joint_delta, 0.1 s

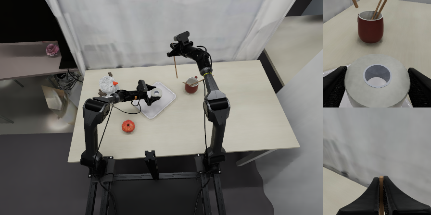R joints 6 117 -117 43 36 -46, 580 -123 355, 78 52 -35, 54 -84 -4, 4. L joints -18 128 -71 74 -52 -40, 418 -17 123, 29 -90 -33, -95 -31 1, 74. Camera -187 -41 1041, 48 -1 -88, -4 -100 -1

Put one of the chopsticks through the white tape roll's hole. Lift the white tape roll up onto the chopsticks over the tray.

R520479498550541457496 L522502476527500469459
